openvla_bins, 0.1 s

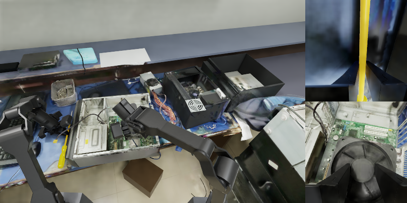R -91 106 719, -24 13 96, 93 -25 27, 29. L -466 176 865, 43 65 62, 89 -42 -18, 6. Camera 786, 3 -68 -74

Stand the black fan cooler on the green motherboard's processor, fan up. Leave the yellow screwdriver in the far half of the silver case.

129 130 130 128 128 128 0 128 128 128 128 128 129 0
